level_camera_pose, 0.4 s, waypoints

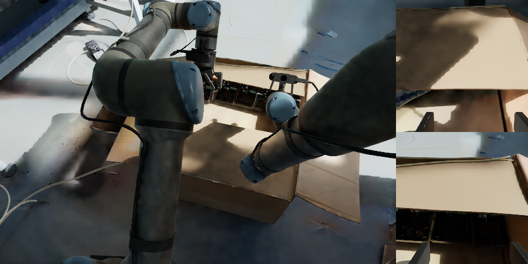R 225 779 615, 21 71 68, 96 0 -29, 87. L -63 751 617, -19 74 -64, -96 0 29, 86. Camera 1158, -8 85 53, 100 9 0
R556695404521571568596500471087 L484688404481574436404500529086

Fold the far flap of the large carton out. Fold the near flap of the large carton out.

L487694402480570432404501529087
